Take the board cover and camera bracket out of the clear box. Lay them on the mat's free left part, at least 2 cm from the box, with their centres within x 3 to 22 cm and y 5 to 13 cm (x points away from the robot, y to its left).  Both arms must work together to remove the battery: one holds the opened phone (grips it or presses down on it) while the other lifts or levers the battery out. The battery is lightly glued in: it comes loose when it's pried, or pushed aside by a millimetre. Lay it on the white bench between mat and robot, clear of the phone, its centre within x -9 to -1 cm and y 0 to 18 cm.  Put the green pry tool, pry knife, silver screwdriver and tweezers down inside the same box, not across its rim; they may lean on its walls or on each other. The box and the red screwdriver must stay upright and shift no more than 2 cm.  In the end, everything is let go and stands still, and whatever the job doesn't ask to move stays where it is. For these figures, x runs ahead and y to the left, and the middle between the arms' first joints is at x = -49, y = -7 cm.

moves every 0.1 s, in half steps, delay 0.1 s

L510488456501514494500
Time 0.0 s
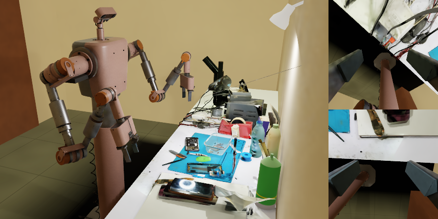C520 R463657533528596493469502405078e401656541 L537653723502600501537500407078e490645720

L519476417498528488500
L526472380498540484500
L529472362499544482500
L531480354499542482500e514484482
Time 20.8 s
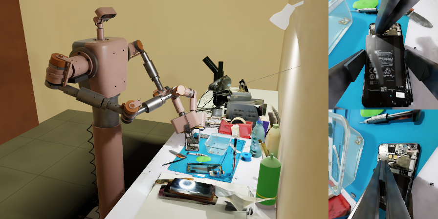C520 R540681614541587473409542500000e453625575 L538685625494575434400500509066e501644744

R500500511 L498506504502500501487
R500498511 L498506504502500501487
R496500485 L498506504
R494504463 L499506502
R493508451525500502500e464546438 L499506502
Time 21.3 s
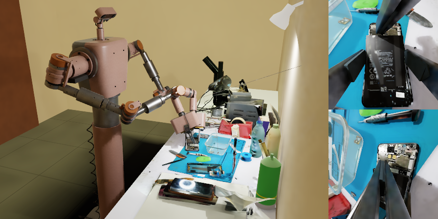C520 R539681613541588476409542500000e451627570 L538685625494575434400500509066e501644744

R495508446549500504500e445560415 L498506504
R498512455545502502500 L498506504
R498516464530502502500 L499506502
R497520486514502502500 L499506502
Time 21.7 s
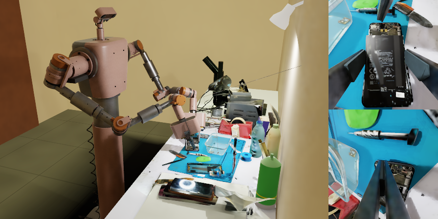C520 R538684603539592501408539511000e444635559 L538685625494575434400500509066e502644744

R500522496 L498506504
R500512500 L498506504
L498506504
L499506502
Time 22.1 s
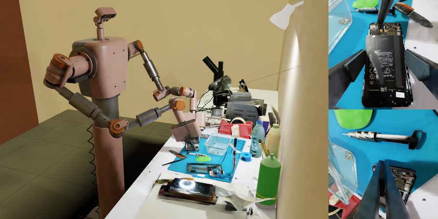C520 R539686602540592503409539512000e443636557 L538685625494575434400500509066e502644744

L499506502
L498506504
L498506504
L499506502
L499506502
L498492499
L500478496
L500460500
L501446507
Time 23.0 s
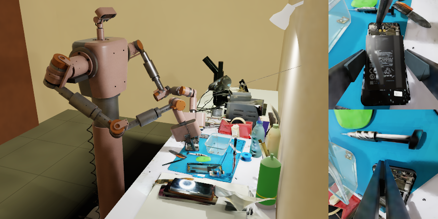C520 R539686603540592503409539512000e443636557 L537682626493576436400499509066e503643745

R500464500 L492458543505506498490
R500426500 L484476578510514498490
R505428493492484499520 L478496606514518497490
R506448487484468497520 L474506620517520496490e503494573
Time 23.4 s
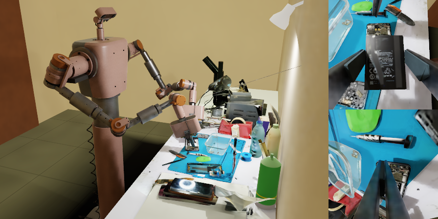C520 R538676602539592502408539507013e445633556 L534676639489580441402500517066e506640753

R502470486475452498508 L474514620518522495490e498494569
R503486484468440499500e510486491 L476518611519522497490
R503492484467438501500e507490494 L484536572512512498490
R502492486469440502500 L495554533
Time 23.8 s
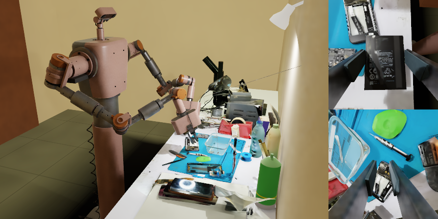C520 R539673599539592498416535460021e448629552 L530680661485587453405500531066e505639765

R502494481467438501500 L497550512
R502498479466438498500 L498536506
R503502482466438498500e492506492 L499518502499500502514
R503504484467438501500e489514500 L500506500499500502513
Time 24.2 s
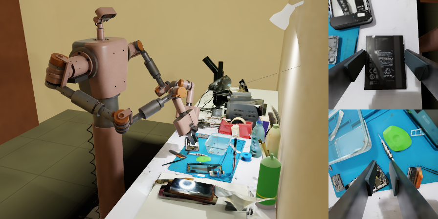C520 R539672595541591493447518417021e449626548 L529688662484586453405499531073e503641768

R501512487471442501500 L500502500500500500505
R501518487472444499500
R499542487483470499500e476532505
R498562488496494500500e465550524
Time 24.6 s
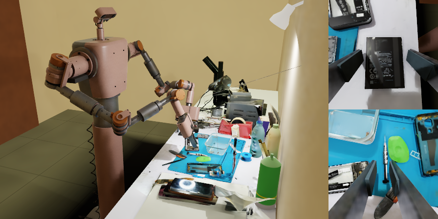C520 R540676592544589491480500402021e447629547 L529688662483586452405499532078e503641768

R497542497
R497512501
hold
hold
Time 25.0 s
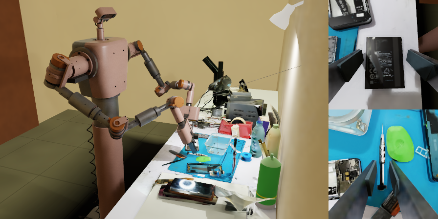C520 R539683592543590492480501402021e444633549 L529688662483586452405499532078e504640768

hold
R503510503 L502460505
R504522506 L502418512
R503524503 L508410532504476500500
R499522502e487518516 L513418551513452501500
R499512502500500500480e489516515 L516434574518440499500
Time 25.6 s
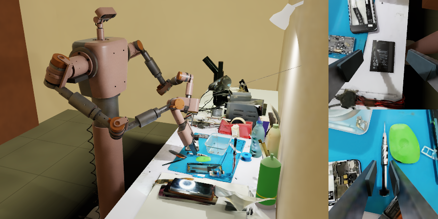C520 R540687592543590491481500402021e443634550 L530672669491589455401496512078e505638771

R498504504503502499480 L519444587518432499500e488506519
R500500500500500500494 L519448591520428500500e491506507
R500500500500500500494 L519448591519426502500
R500500500500500500494 L520452580520436504500
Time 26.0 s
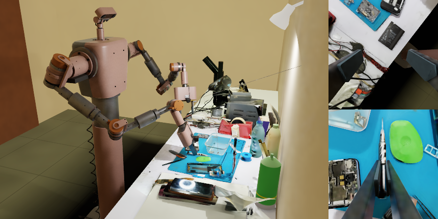C520 R540687592544589492480501402007e442636552 L534661688510595470410496456078e507634775

L508474541509470500500
L508474541508470497500e625200659
L504482530503476497500e620206661
Re497506507 L503502563511482500500e561292616
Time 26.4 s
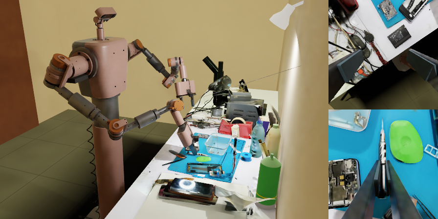C520 R540687592544589492480501402007e442636552 L536654691516596475422497438078e517618782

Re497506507 L508506547510496498500
L502500505
hold
hold
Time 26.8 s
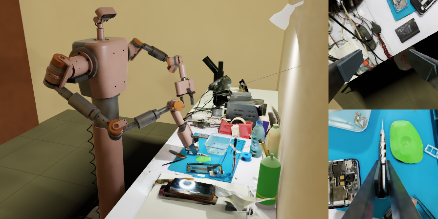C520 R540687592544589492480501402007e442636552 L537655697517597480423500436078e523598793

hold
R497462497
R495422491
R502408494
R508410497
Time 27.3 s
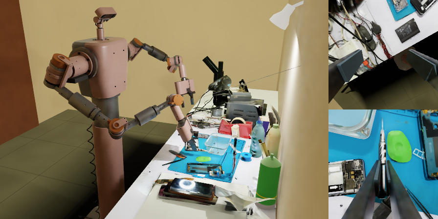C520 R539675591543590492480500402007e444633552 L537655697517597480423500436078e523598793

R537442516501472498494e523476512
R566472533501442498494e523474517
R582492547502434501494
R591500551502432501494
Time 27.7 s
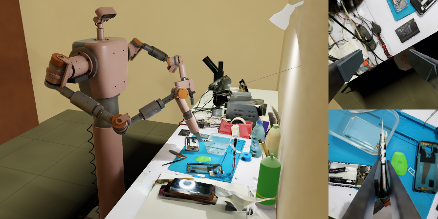C520 R551668597544590507517499401007e451625554 L537655697517597480423500436078e523598793

R590500548502432501494
R585504546501434503495
R556530531503462503495e539442576
R527558523505488504495
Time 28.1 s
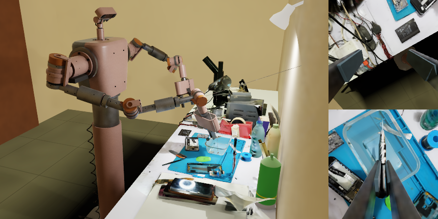C520 R568669606537589526558500419007e460613564 L537655697517597480423500436078e523598793

R507574514
R498578510
R497556503
R497534503
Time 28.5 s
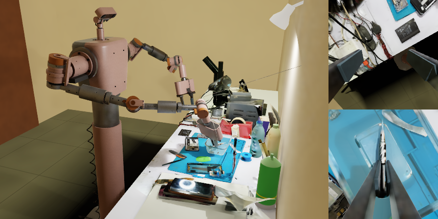C520 R568685607534590526560501420007e461611572 L537655697517597480423500436078e523598793

R499516502500500500514
R499504502500500500513
hold
hold
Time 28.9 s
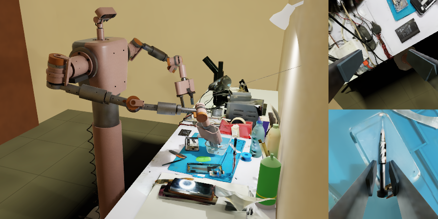C520 R568686607534590527560501420020e461611573 L537655697517597480423500436078e523598793

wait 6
R500464500
R500430500
R498418495499502497540
R493422486499504497540
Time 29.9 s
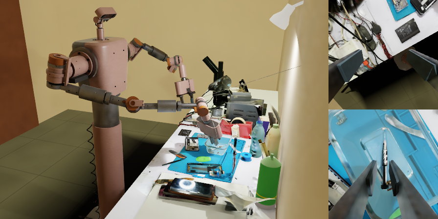C520 R568674608535590527559501419040e460614569 L537655697517597480423500436078e523597793

R473452456501522494529
R454480430504540491509
R435502409502550490500
R428506399503556488500e410604452
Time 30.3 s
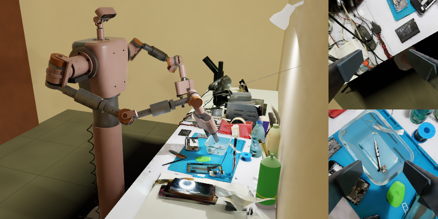C520 R560667595546587518534501406069e451626559 L537655697517597480423500436078e523597793

R441530420500542489500e418584473
R456554441501530494500
R475566467501516498500
R490568487
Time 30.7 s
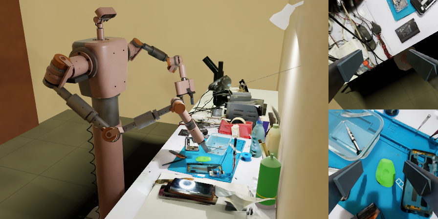C520 R551676581553585507510501401069e438640554 L537655697517597480423500436078e523597793

R494542498
R496514500
hold
hold
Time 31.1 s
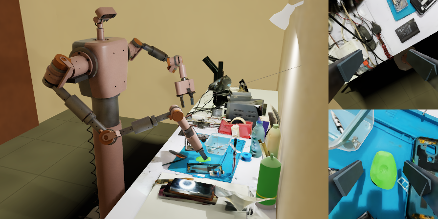C520 R550682581552585507510501401069e435643554 L537655697517597480423500436078e523597793

hold
R504514500498498499500
R507530499498496499500
R504530502
R499524502
R498514499500500500469
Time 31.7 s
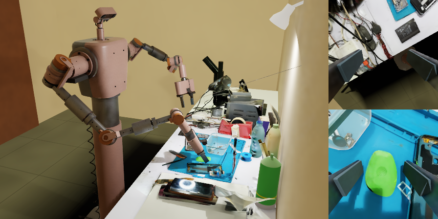C520 R551687580553584506512500401069e434643554 L537655697517597480423500436078e523597793

R498506499500500500469
R497502501500498500485
R498498499500498500485
R499498502500500500485
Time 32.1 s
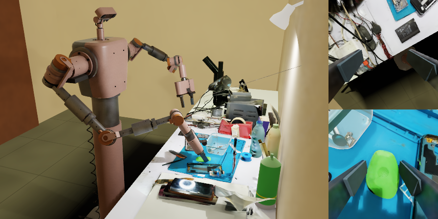C520 R551687581554584507512500401054e434643554 L537655697517597480423500436078e523597793

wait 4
R500464500
R500428500
R506412502
R508412506
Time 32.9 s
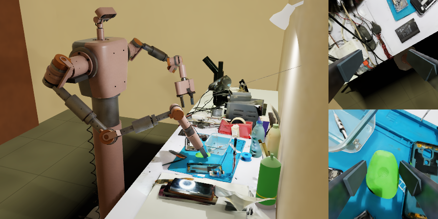C520 R551676581553585506512499401054e437640554 L537655697517597480423500436078e523597793

R528442532500496500490
R548470556502494501490
R565488581502492501490
R577498599500490500490
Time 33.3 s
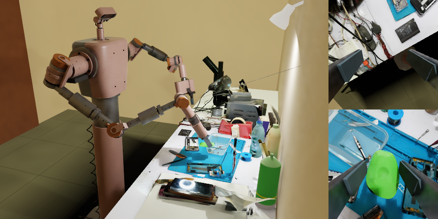C520 R560668591552585509515501401054e447631560 L537655697517597480423500436078e523597793

R575500598500490500490
R569502591499492502490
R546524564
R525546537500496500490
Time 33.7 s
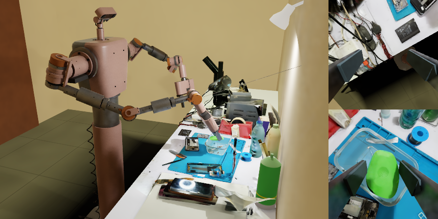C520 R574669610552584513521501402054e456620572 L537655697517597480423500436078e523597793

R509564515
R501570503
R497552501
R497534501
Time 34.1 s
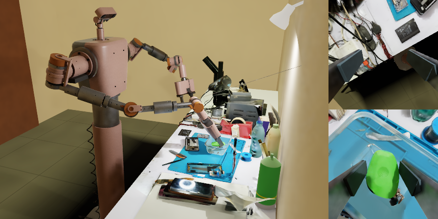C520 R574682610551585512522501402054e457618577 L537655697517597480423500436078e523597793

R500516500500500500514
R500504500500500500509
hold
hold
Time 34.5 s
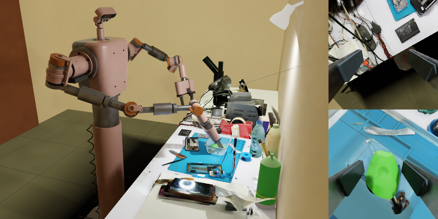C520 R575684610552585513522501403064e457618577 L537655697517597480423500436078e523597793

hold
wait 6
R500460500
R500420500
R486418492501510498483
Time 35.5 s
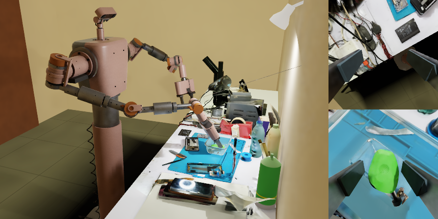C520 R574676611551585513523501403064e456620575 L537655697517597480423500436078e523597793

R468434484499520497483
R427466468497542497495
R392492453497562497500
R374500450495566496500
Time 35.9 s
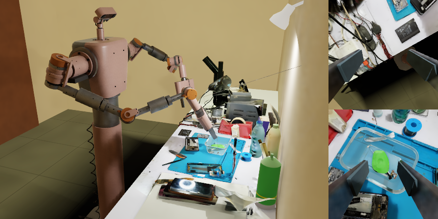C520 R560667604554584496490502401049e450628572 L537655697517597480423500436078e523597793

R370500448496568494500
R367500449496570494500
R367502449495570496500e462536501
R391522459497560497500e471526496
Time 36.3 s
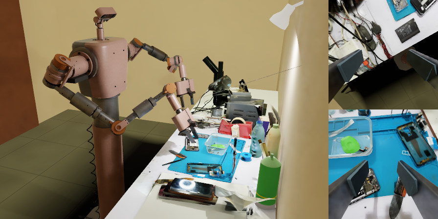C520 R532668593546582467439502421048e439641572 L537655697517597480423500436078e523597793

R416542468496548498500
R452564481498524499500
R479574493
R491546496e489510486
